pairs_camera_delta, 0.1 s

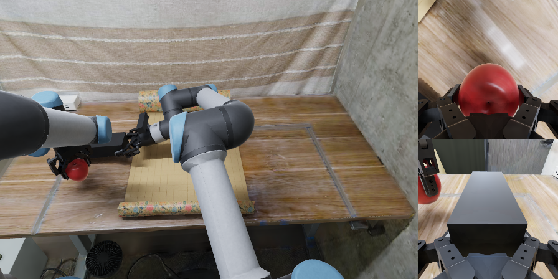R -349 27 1102, -92 31 23, -4 -67 75, 74. L -461 106 984, 0 75 66, -65 50 -57, 73. Camera 817, 0 -75 -67

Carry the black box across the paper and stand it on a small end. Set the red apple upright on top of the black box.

R: position x=+55 y=-30 z=-39 rotation rx=+0.6 ry=+8.3 rz=-9.4 grip=-23 | L: position x=+15 y=-43 z=-29 rotation rx=+0.4 ry=+0.0 rz=+0.0 grip=-22
